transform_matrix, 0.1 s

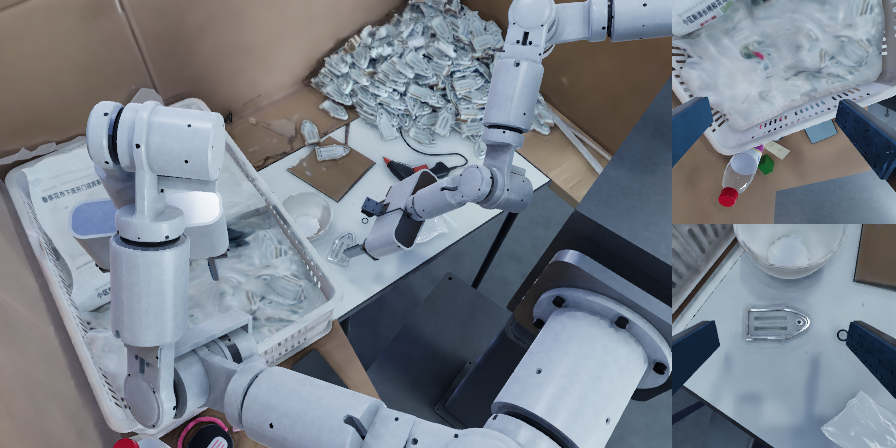R 393 49 78, 53 15 -83, 27 -96 0, 93. L 463 387 316, 9 0 -100, -64 -77 -6, 93. Camera 83 498 985, 34 -41 -85, -77 -64 0
right matrix: 0.802 0.274 0.531 0.393 0.231 -0.962 0.148 0.049 0.551 0.004 -0.834 0.078; gripper: 0.093
left matrix: 0.763 -0.639 0.092 0.463 -0.642 -0.767 0.004 0.387 0.068 -0.062 -0.996 0.316; gripper: 0.093

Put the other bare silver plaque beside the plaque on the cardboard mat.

right matrix: 0.809 0.251 0.531 0.393 0.215 -0.968 0.129 0.054 0.546 0.010 -0.837 0.062; gripper: 0.094
left matrix: 0.760 -0.643 0.090 0.463 -0.646 -0.764 -0.001 0.389 0.069 -0.058 -0.996 0.317; gripper: 0.094
